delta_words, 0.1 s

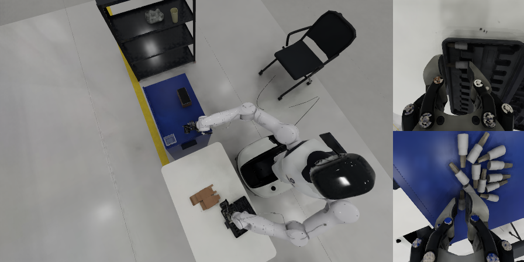R 5 1364 460, -21 96 18, -9 -21 97, 14. L 243 1490 -218, -28 96 3, 85 23 48, 32. Camera 1531, 0 95 30, 100 0 0

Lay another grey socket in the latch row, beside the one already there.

R right 1 down 5 away 2 tipaway 0 close 1 L right 1 down 5 away 2 tipaway 0 close 11
